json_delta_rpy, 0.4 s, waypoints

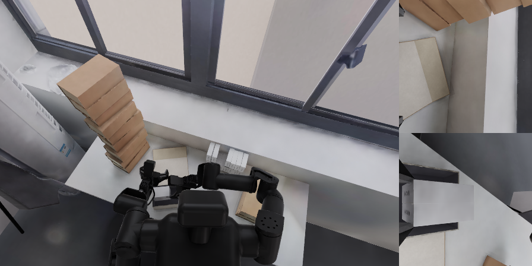R 267 154 115, -10 66 -75, 99 16 0, 50. L 359 235 221, 81 -9 -58, -13 -99 -4, 107. Camera -84 15 1325, 52 0 -85, 5 -100 3

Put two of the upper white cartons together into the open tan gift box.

{"right": {"position": {"x": -3.8, "y": 4.0, "z": -30.1}, "rotation": {"roll": -0.1, "pitch": 0.5, "yaw": 0.1}, "grip": 0.38}}
